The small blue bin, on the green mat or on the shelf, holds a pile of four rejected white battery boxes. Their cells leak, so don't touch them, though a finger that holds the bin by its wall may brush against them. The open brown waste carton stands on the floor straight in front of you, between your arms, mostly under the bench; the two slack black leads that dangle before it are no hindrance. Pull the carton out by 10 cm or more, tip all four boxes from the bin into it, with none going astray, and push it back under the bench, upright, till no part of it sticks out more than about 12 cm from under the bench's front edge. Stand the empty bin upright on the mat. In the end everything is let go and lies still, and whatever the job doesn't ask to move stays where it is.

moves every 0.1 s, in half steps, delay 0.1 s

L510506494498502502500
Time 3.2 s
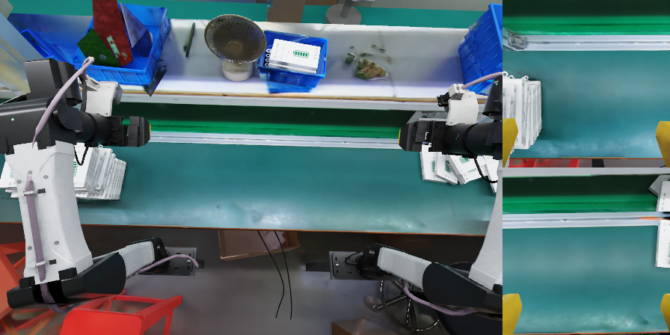C568 R605629321505587549600498494094 L427634328504588547600498495094

L519514487496504502500
L545530470492510506500
L566540455492514510500
L583550438493518514500
L587558430493520516500
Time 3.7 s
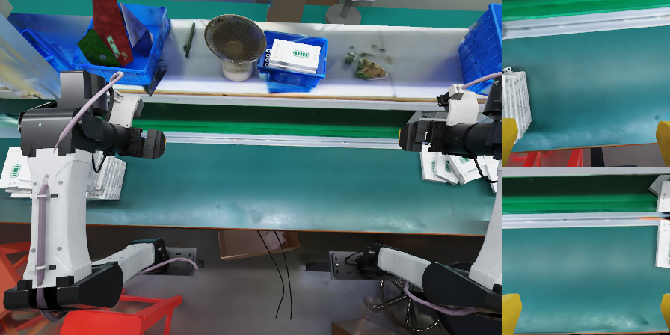C568 R605629321505587549600498494094 L439643320506593537598501482094

L585568428493520516500
L581572430495518516500
L577576430497518514500
L575578430497518514500
L573578427499518514500
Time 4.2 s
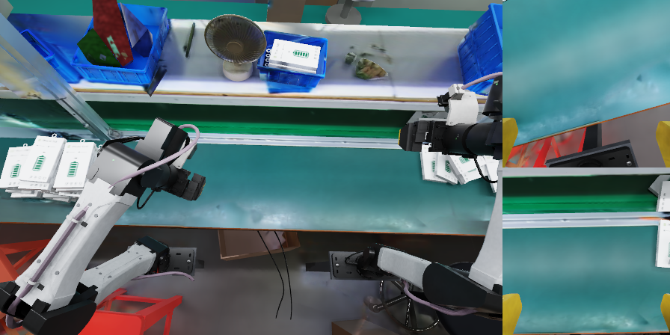C568 R605629321505587549600498494094 L460661302503596527590509457094

L573580427499518512500
L571580425500516510493
L571582423500516510493
L568586419501516512493
L566588415501518512500
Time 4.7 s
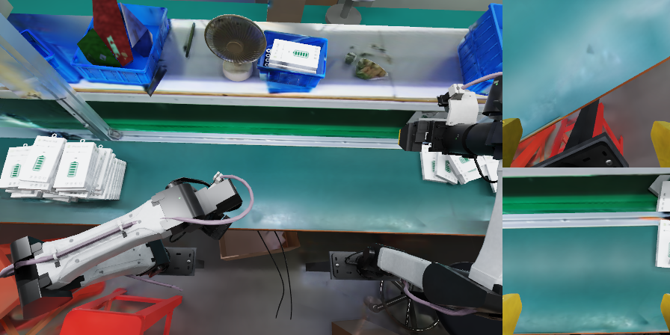C568 R605629321505587549600498494094 L476679284499597522576515436086

L564592415500518510494
L562594415500518508495
R492498506 L556600419502518510493
R485496515502500502500 L554606421502520510495
R466488536504500506489 L551616434504522510494
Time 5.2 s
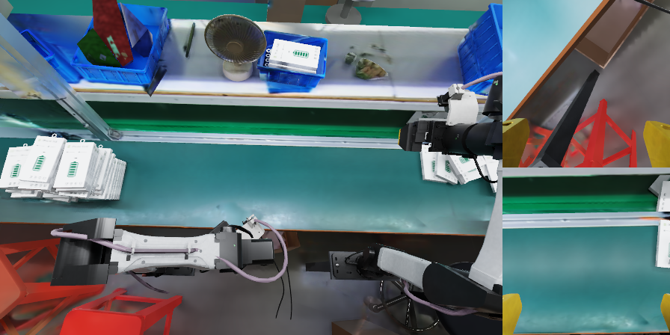C568 R604630321504587549600499495094 L491701265497598522560519422076

R448480554508502508489 L547622444504524508500
R431470573515504511485 L542630464506524510494
R422464580517508511490 L541634478508526510495
R416464582517512513486 L542636498508530508493
R416466582517514513490 L552634508508534504495
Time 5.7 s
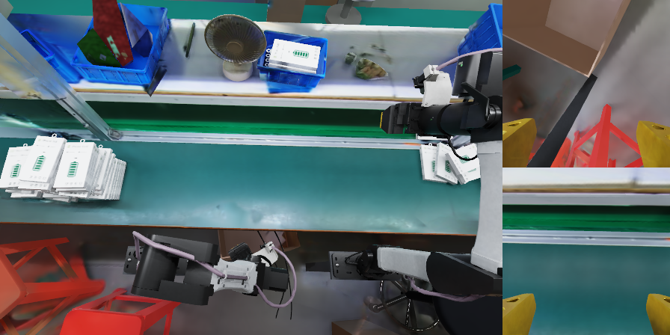C568 R588626335496584554600505500070 L499732257494597524546524415065

R416468580515516515485 L561630521506536502494
R416468580515516515489 L559632531506536502500
R414468582519516515485 L554632544502536500494
R414468582519514515490 L552634550500536498495
R413470576519514513485 L542634548494534498493
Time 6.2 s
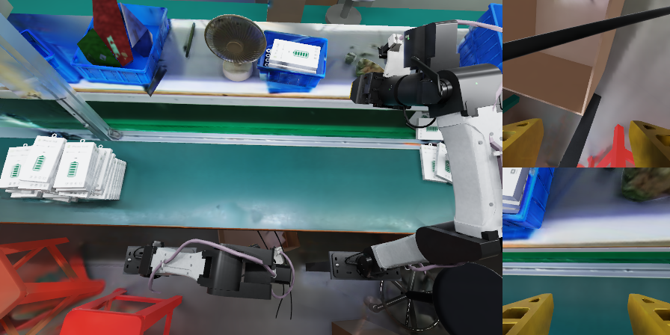C568 R568622352490578562599514498046 L509762262500597524530523407056

R413470576521514515489 L538634542488534497495
R427478565519514513485 L527616527480530497500
R441484557515516511490 L521600513476528495500
R468492542510516508494 L518568501478522493500
R485496533506516506500 L518546495482518493500
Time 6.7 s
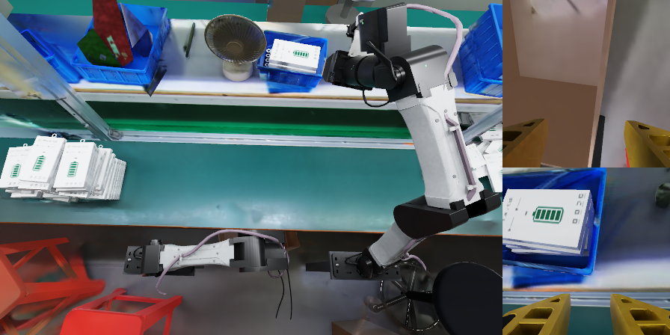C568 R552621364487572569597522495025 L511786269505599514518513403051

R499494518504512504500 L518522493488512495500
R501490512506510504500 L520510495492510494500
R500488508506506502500 L520504497494506494500
R500490506504504500500 L520504499496504496500
R500492504 L518504501498504496500
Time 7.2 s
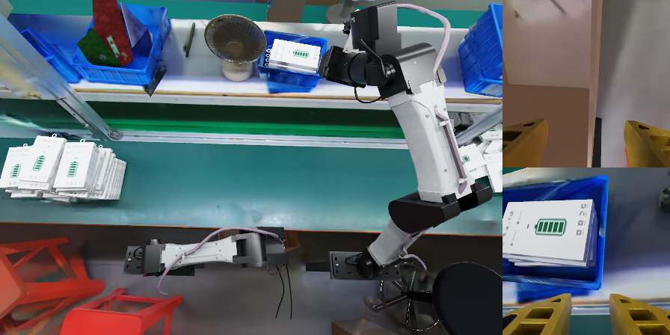C568 R552621366489571570597524492025 L512788267506599509514508401051

R500492504 L518504501
R498494504 L508504502
R498498502 L502504500
hold
hold
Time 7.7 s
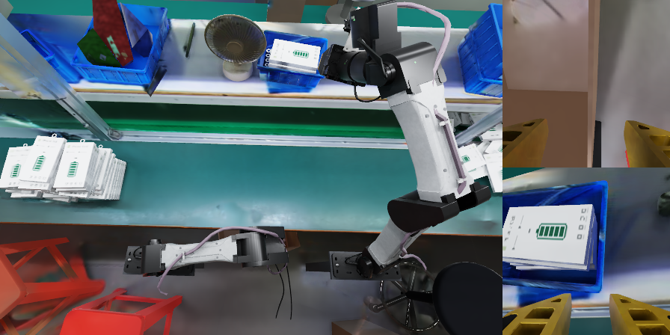C568 R552620367490570571597523491025 L513789268507599508513507401051

hold
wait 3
R500504502500502500500 L500508500
R500508506498502498500 L498516500
R503522514494506494500 L496540498498498500500
R503532520492508490500 L492558498
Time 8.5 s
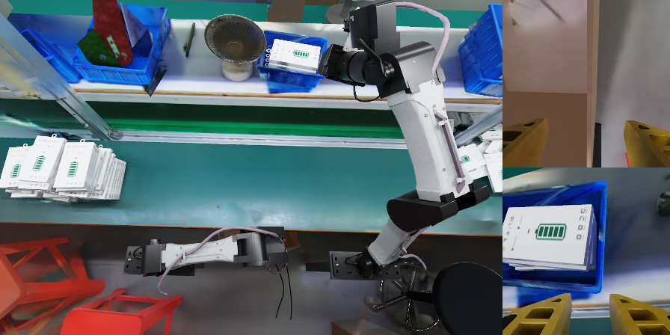C568 R552621367492571570597522489025 L514792268508599508513507401051

R505542528489510488500 L492576498
R505546532489512486500 L494584502496498500500
R507540532494510490493 L500576504498498500493
R505534530498506494493 L504564504498500500493
R507518520502504496495 L506542502500500500489
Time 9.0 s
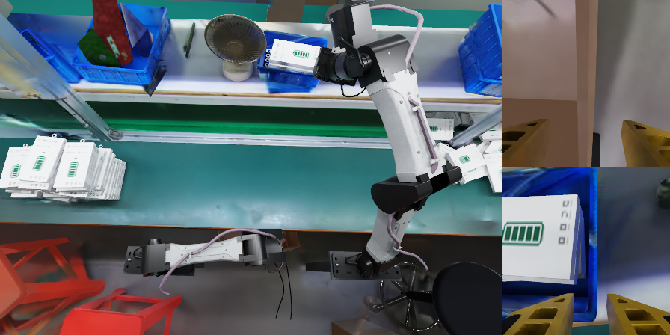C568 R552631373500577564598514483018 L513809268508599507514506401045

R507512516 L504526502500500500492
R508514508 L498512502
R508516504 L494504500
R508514504 L494500500
R506514504 L494500500
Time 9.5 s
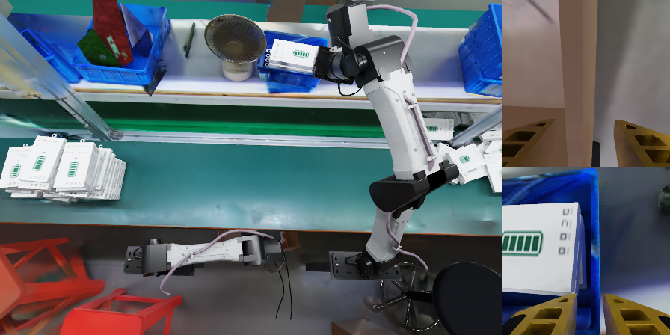C568 R552630374501575566597514482017 L514812268510599507513506401037

R506514504 L494500500
R506510502 L494500500
R506506502 L494500500
R504502500
hold
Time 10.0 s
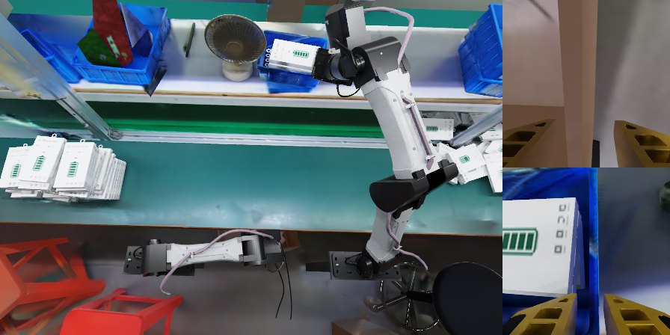C568 R552633375502576565598513482017 L514812268509599507513506401037

hold
R502496500
R502496500
R502496500
R502496498
R502496498
R502496500
R502494500
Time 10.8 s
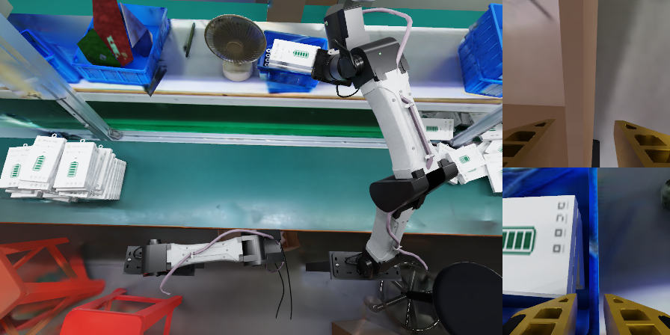C568 R552633375502576565598513482017 L514812268509599507513506401037

R502494500
R500494500
R502494500
R502494500
R500494500
R500494500
R502494500
R500494500
R500494500
R500494500
R500496500
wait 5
R504504504 L502500500500500500485
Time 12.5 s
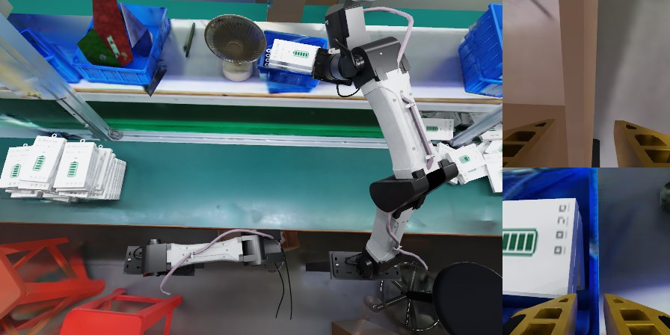C568 R552632375502576565598513482017 L513812268508599507513506401037

R506508508 L502500500500500500485
R507512512500500500493 L502500500500500500480
R505518516498498500493 L504500500500500500487
R501524514 L504500500500500500485
R497528514 L504500502500500498491
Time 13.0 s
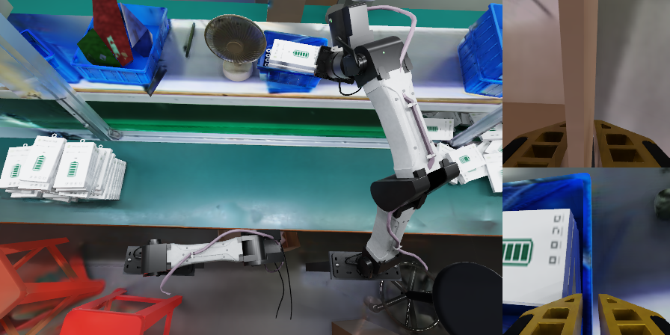C568 R554632376502575567597514482010 L513812267507600506514505401006

R497528514496498500491 L506492496498500498495
R495528512496498500491 L504482490498502498495
R498530510494500498500 L502474462496504498495
R498530510494500498500 L505464440496504496496
R498530510494500498500 L512466409498504496496
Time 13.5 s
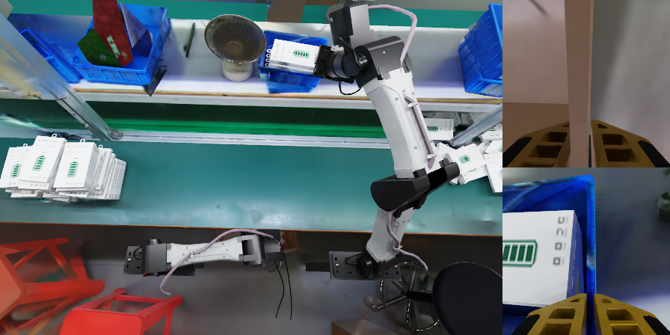C568 R553631377501574567597515483004 L509812263506600502512501401005

R498530510494500498498 L523468391502504494496
R502526510 L533472382504504492496
R506522510494500498498 L536472378504506490496
R516516509 L540472376505508488496
R526510509 L544472378505508486496
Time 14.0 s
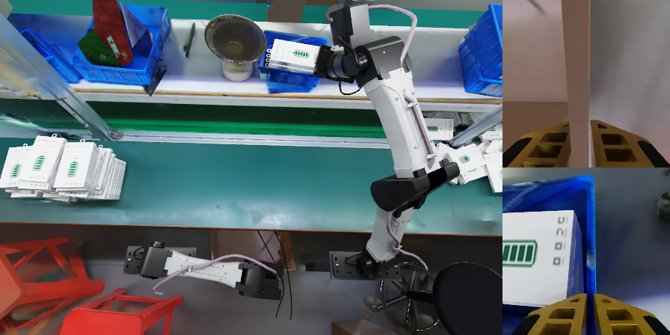C568 R553631377501574567597515483004 L504811241503600501506501400005

R536502504 L548474376505506486496
R548494498 L550474370505508484496
R553488488498504498498 L550474366503508482496
R561480479498508498498 L548476366503508482496
R561478467498512496498 L543478386507504482496
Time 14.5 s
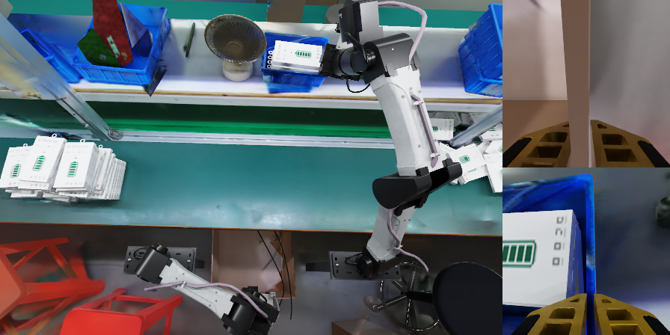C568 R556631377496576565598515488004 L504810215502600499498499400005

R558474459500514496498 L536480402509502484496
R550472458502512496498 L531484433511500483496
R540470460502512496498 L526490461513498485496
R531470471504510498498 L523502485511496485496
R525470477506508498498 L522512497507494486496
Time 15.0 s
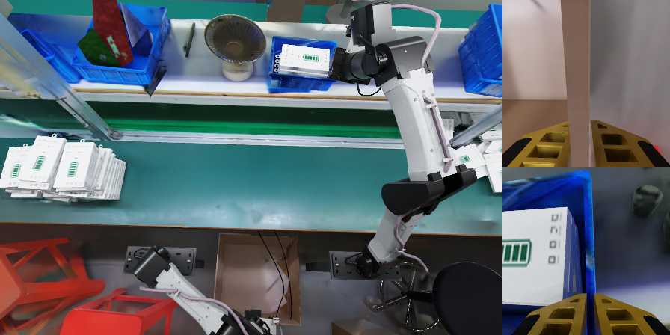C568 R561631374498577563598514486004 L506808199504600496494496400005

R525470477506508498498 L520518505509494488496
R523470479504508498498 L516524509510496490496
R523470479504508498498 L512522509510498490536
R523470481506508498498 L509518512510498490536
R519470483506508498498 L505512512508498492522
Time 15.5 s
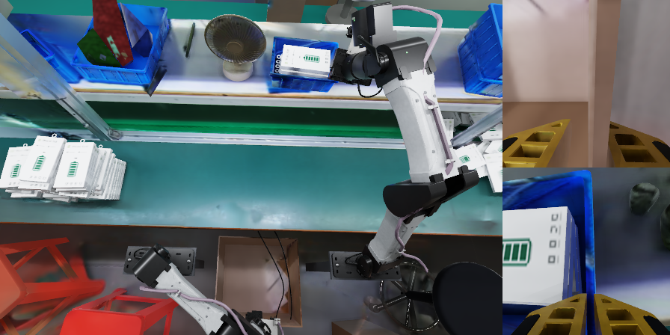C568 R562631372500578563598513484004 L507811199506600499496499400039

R514472489506506500498 L506506502504498494500
R502476496506502502498 L508504498
R494480500506500504498 L506504498
R492482502506500506498 L506504496
R494482502506500506498 L504504496
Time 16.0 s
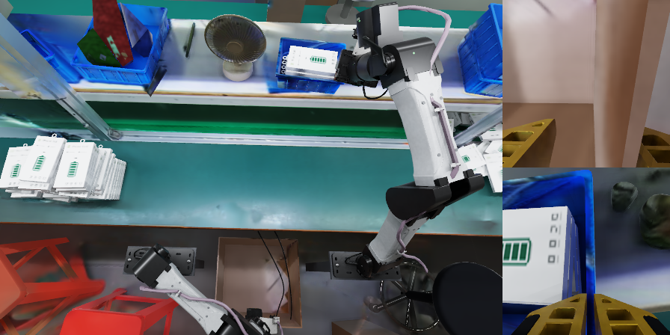C568 R565630371503578563598511482004 L508811200508600500496501400040

R494482500506500504498 L502502496
R494484502506498504498
R492486502504498504498
R490488500504498504498
R490492500
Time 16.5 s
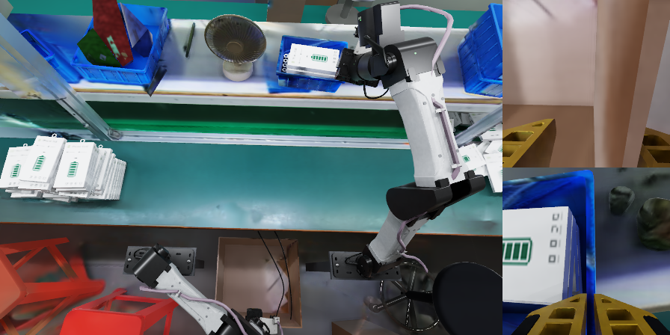C568 R565628371504576564597511481004 L508812200509600501497501400040

R492498500
R492500500
R492502498
R494500498
R496502500
R496502498
R496502498
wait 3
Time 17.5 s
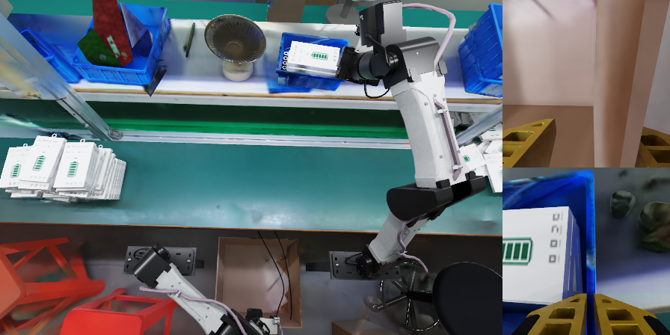C568 R565628371503576565597512481004 L508812200509600501496501400040

R500508500 L500500496
R500512500 L500500494
R500522498 L499500488
R502534496 L497500484
R502538498494500498498 L495500484
R502538498492500498498 L491502486
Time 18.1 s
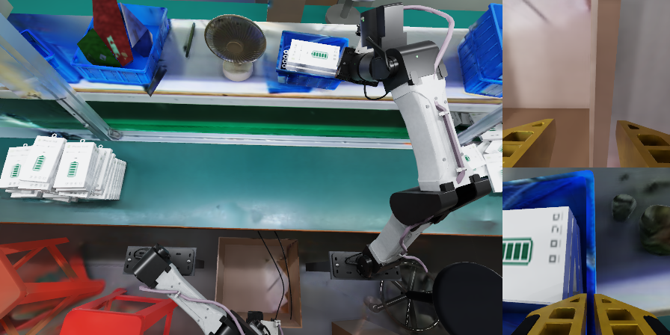C568 R565629371502574567597514481004 L509812196510599500495500400040

R502532498494498498498 L492502492
R500526498 L492502498
R500520496 L494502504
R500520496494500498498 L494502506
R502518498494500498514 L494502506
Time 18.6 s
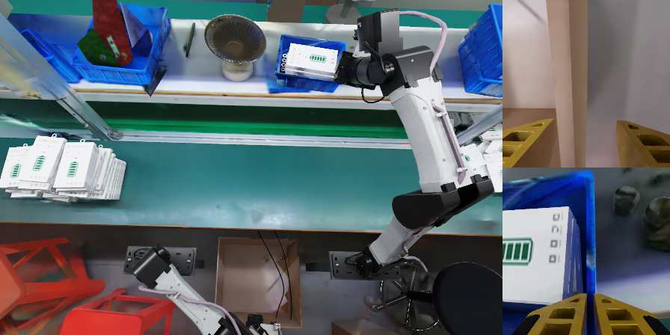C568 R565631371502574567597514482004 L509812195510599499496500400040

R502518498494500498510 L494502506
R502522498494498496505 L496502504
R502536500490498494500
R500546504486498493500
R500544504488498493500
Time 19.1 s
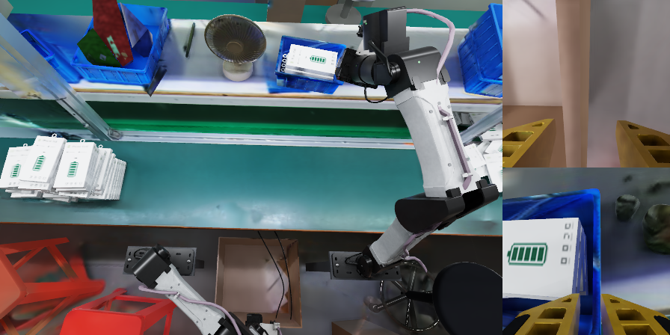C568 R564627370500572569597517482013 L508812195509600500496501400040

R500540504488498495500
R500536506490498494500
R500528506494500496500
R500520506
R500512506
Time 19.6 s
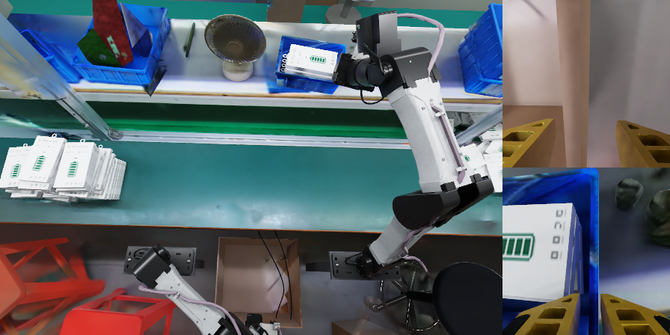C568 R564633370501576565597514482013 L508812195509600501496501400040

R500508510
R502508510
R502506508
R502504508
R504504506
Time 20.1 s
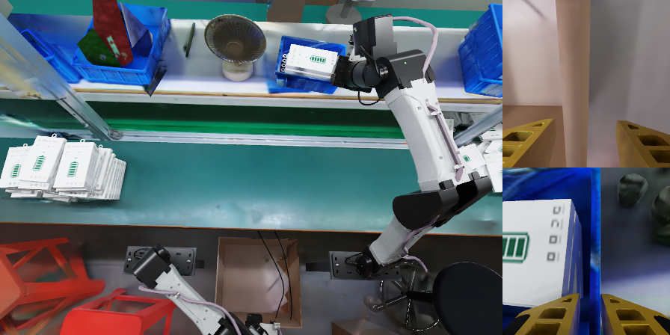C568 R564635372501576565597514482013 L508812195509600501496501400040

R504502504
R504502504
R504502504
R504502504
R504502504
R504502502
R504502502
hold
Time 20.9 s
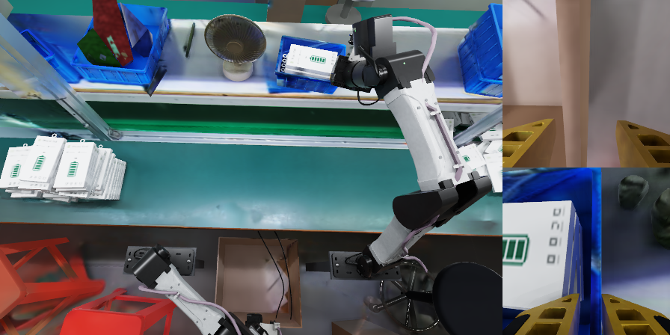C568 R564635372501575566597514482013 L508812195509600501496501400040

hold
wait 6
R502500500498500498488
R502500500498500498488
hold
hold
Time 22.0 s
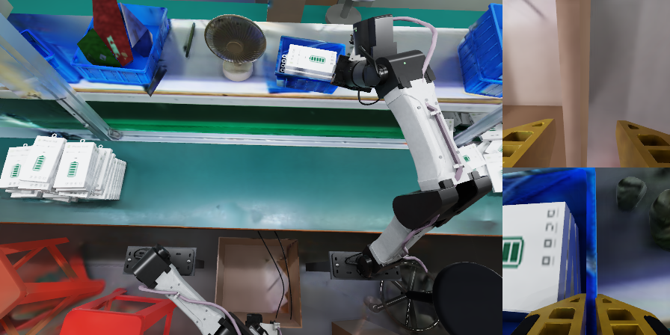C568 R564635372501575566597514482004 L508812195509600501496501400040

hold
hold
hold
hold
hold
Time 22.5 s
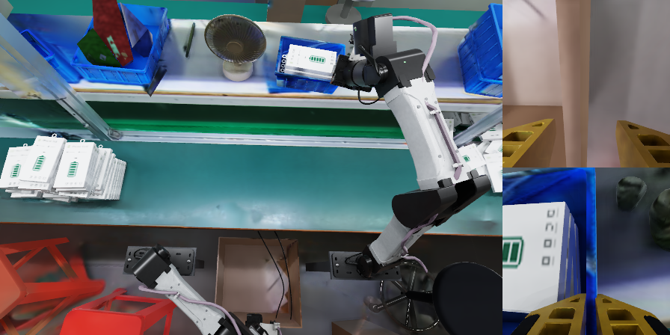C568 R564635372502576565597514482004 L508812195509600501496501400040

R498494500
R498490500
R498482498
R498474496
R500464490
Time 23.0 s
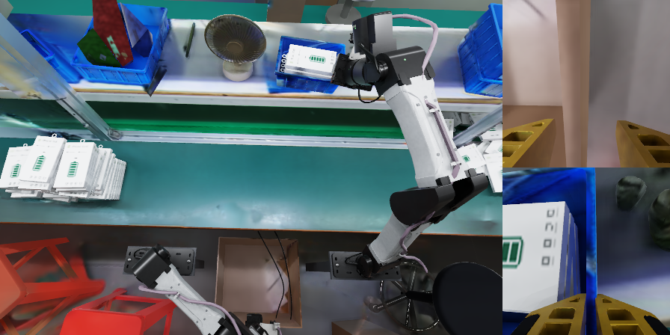C568 R564635373502577564597513481004 L508812195509600501496501400040

R499454486506498502497
R501450480508498502497
R501444480510498504497
R499444480512498503497
R499444482514498503497
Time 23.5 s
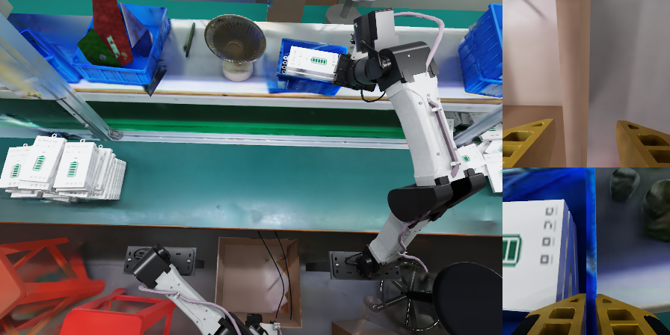C568 R565634370503580560598511481004 L508812195509600501496501400040

R499444486514498503497
R499444486514498503497
R497444486514498505497
R497444488516498505497
R497446488516498505497
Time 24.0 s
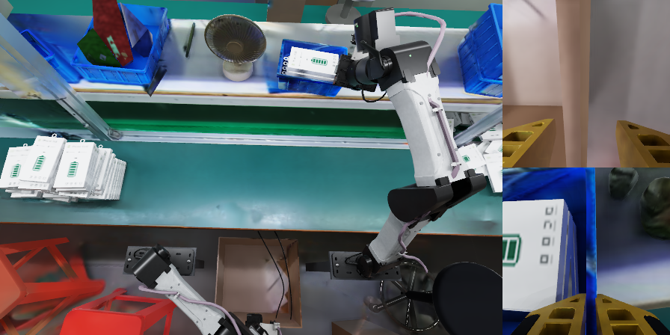C568 R565634369503580560598510481004 L508812195509600501496501400040

R497446488514498505497
R497450488514500505497
R496456494514502507497
R496464500512504507497
R498480504508504506497
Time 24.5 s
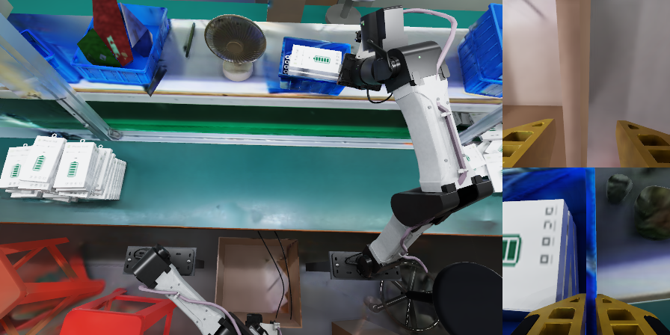C568 R566628367502577564598511483004 L508812195509600501496501400040

R496496506
R496500506
R498502504
R498502502
R498502502
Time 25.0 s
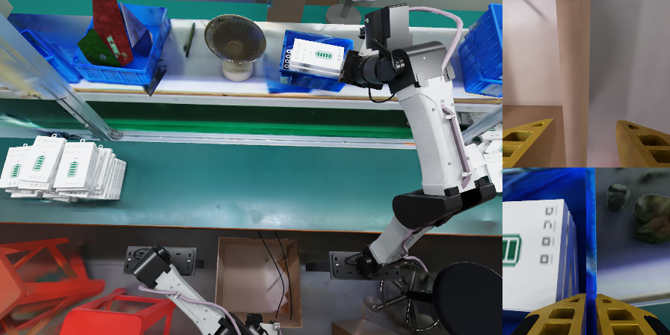C568 R566627368502576565597513482004 L508812195509600501496501400040

R498502502
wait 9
R500498494498498500497
R499494486498496498497
R502482462498492498497
R503474438496488496497
R507458398498482494497
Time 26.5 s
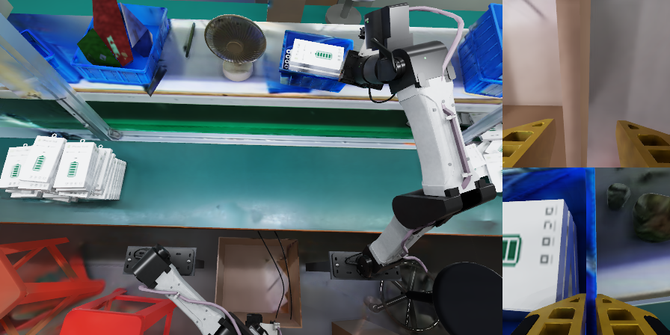C568 R566626365502577564598512482004 L508812195509600501496501400040

R510448369498478494497
R505460342496476490497
R498478334493474488497
R477514337489470482497
R465540347487468477497
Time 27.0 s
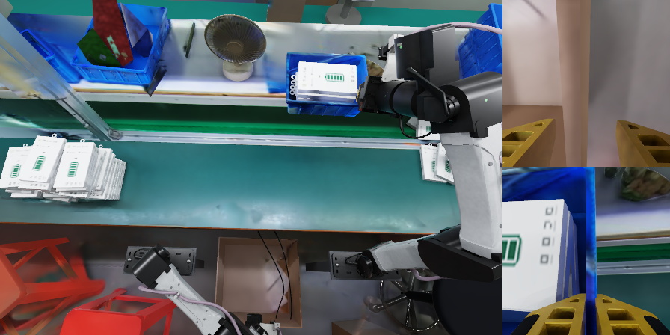C568 R566615334496576565600508498004 L508812195509600501496501400040

R456564366489464472497
R454578378491464468497
R457588390492466466497
R461594396496470464497
R468602403498472462497
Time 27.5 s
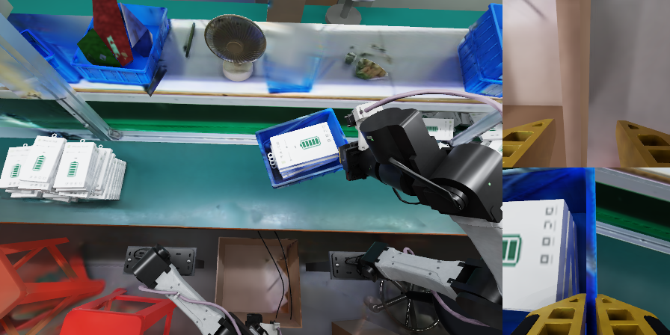C568 R551626305486579560595493531004 L508812195509600501496501400040

R472606409502474462497
R476610415508476462497
R480612419512476461497
R482610421516478465497
R483608425521476469497
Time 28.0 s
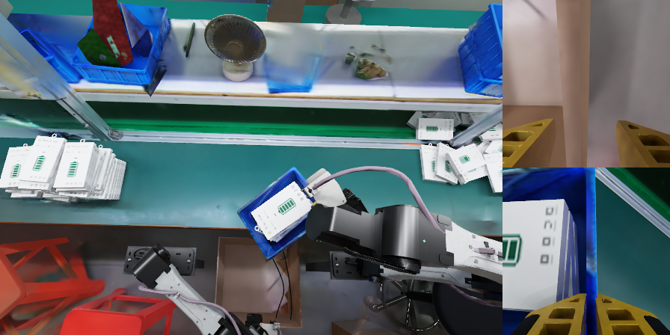C568 R541647282486582556577474558004 L508812195509600501496501400040

R485608427525476471497
R487614429529474469497
R495618430531474469497
R497618434533474470497
R505620442535472470497
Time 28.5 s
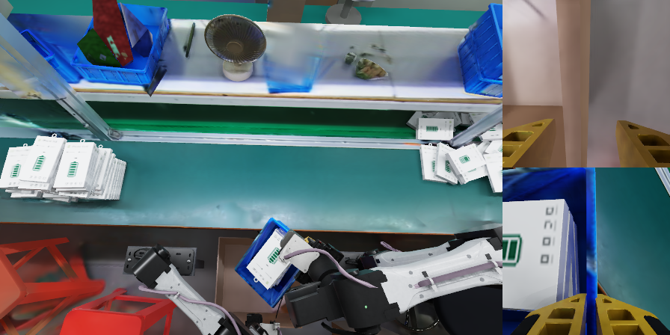C568 R533669260482579558554459573004 L508812195509600501496501400040

R512622449539472470497
R521630467543472468497
R525636481547472468497
R533638515553478468497
R538636542558484465497
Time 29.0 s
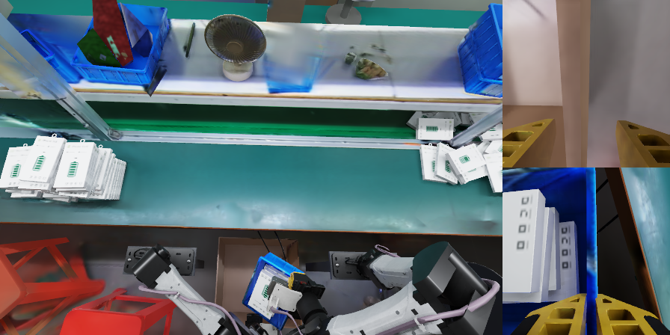C568 R531699244481574564531442575004 L508812195509600501496501400040

R544622578567490467497
R545610598571492467497
R547584608575488467497
R543564606577482466497
R526536585575472473497
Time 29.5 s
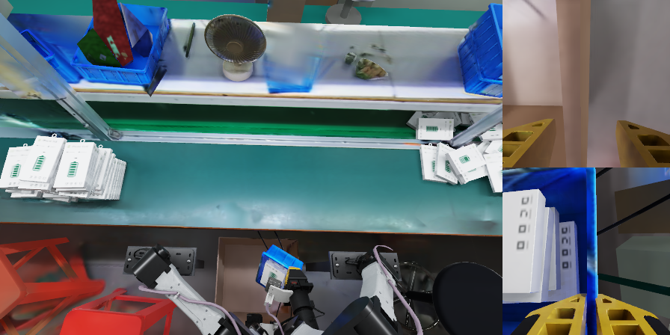C568 R537727254492552585514416553004 L508812195509600501496501400040

R511520564573462477497
R500504540569454477497
R495494524567446473497
R490492506561442471497
R488492497559440469497
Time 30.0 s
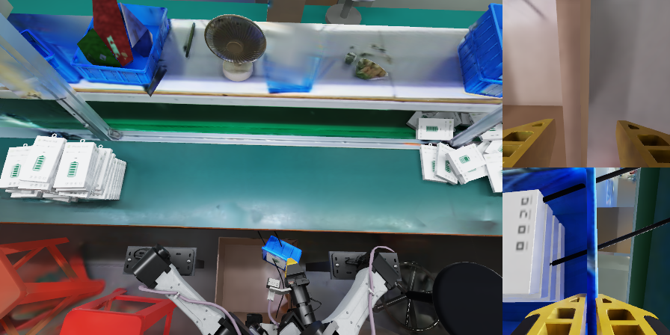C568 R536735257477522595496402522004 L508812195509600501496501400040

R489494486556442465497
R489496480554444463497
R495496482550454464497
R499498486544462466497
R506496496537474472497
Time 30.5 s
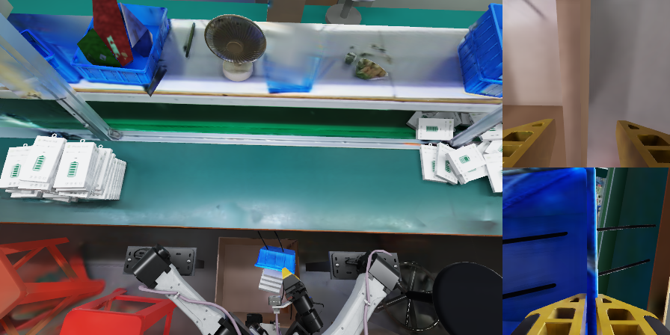C568 R531737249450503587480402492004 L508812195509600501496501400040

R512494507531484475497
R519492519527492477497
R521490527525496479497
R523490529525498479497
R525490531525498479497
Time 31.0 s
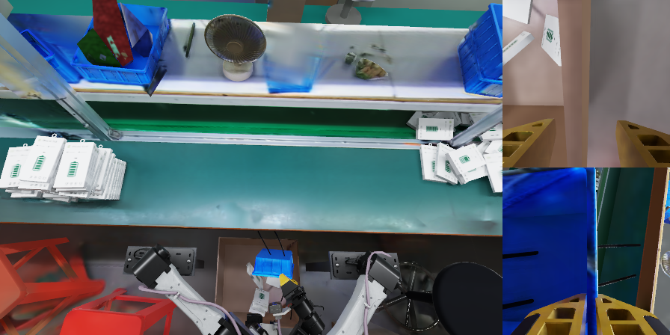C568 R530738246445500583479403487004 L508812195509600501496501400040

R525488531523498479497
R523490527519500481497
R515492517513500487497
R506496508510500492497
R504498506506500496497
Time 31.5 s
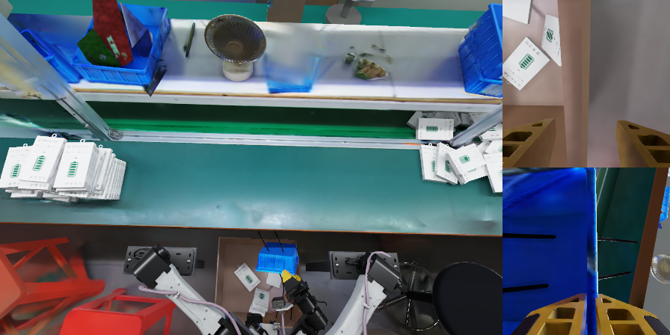C568 R532737249444497583471407477004 L508812195509600501496501400040

R502498504
hold
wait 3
R500492500494504504497
R498484500492504506497
R494460496481510517497
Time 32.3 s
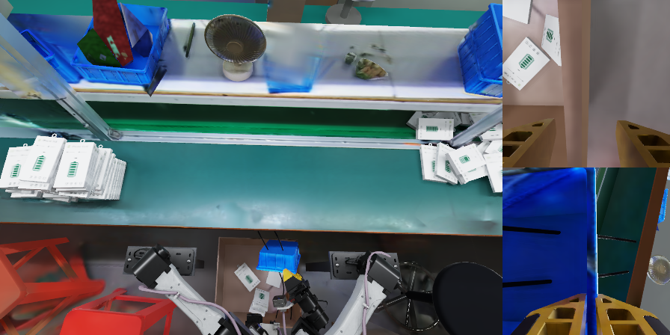C568 R534736250444497582470408476004 L508812195509600501496501400040

R485440489469514525497
R481420485460520536497
R486410493456526538497
R492408502454528538497
R494410504452528538497
